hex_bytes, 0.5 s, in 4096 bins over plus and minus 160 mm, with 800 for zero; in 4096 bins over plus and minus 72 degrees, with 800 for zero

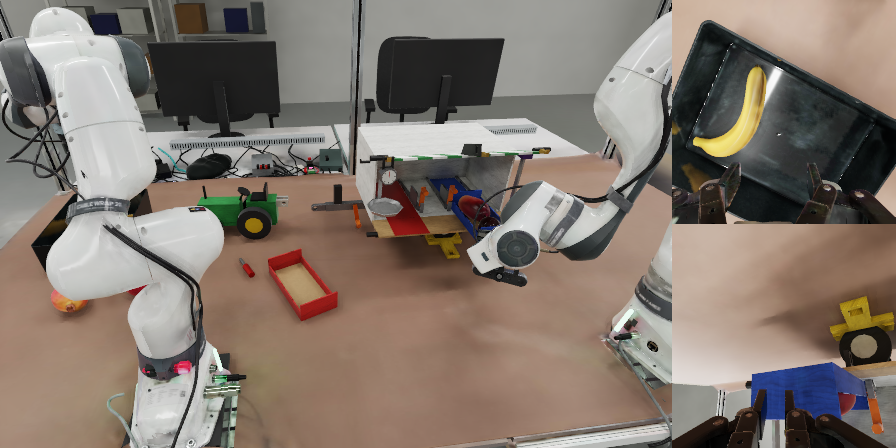R 447 579 862, 33 47 82, -93 -1 37, 16. L -728 534 1053, -1 100 1, 62 1 -78, 59. Camera 723, 0 53 85, 100 -1 0

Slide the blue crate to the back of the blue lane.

6D298EA857267C1795CF48008008008008008004B1
